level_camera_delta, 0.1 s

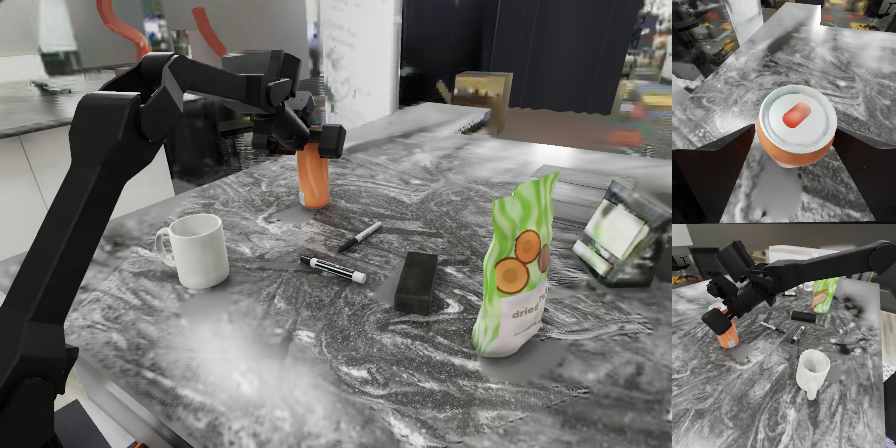R -61 253 832, 29 62 73, 93 -1 -36, 81. Camera 373, -1 45 89, 100 3 0

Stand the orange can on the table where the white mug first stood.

R493497483499500500505
